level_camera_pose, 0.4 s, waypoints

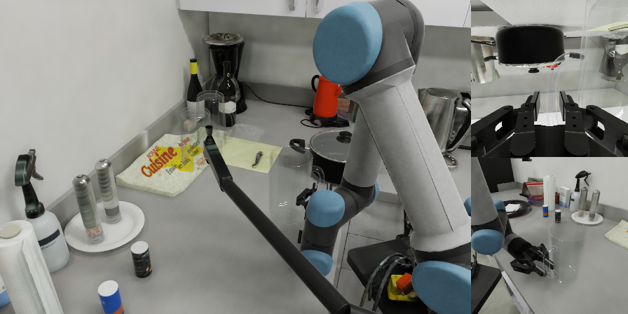R 248 631 894, 24 -3 97, -97 -3 24, 26. Camera 754, 0 51 86, 100 0 0
R562658473524497597403497524026

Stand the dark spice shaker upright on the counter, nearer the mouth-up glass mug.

R558657461522499598402502522026
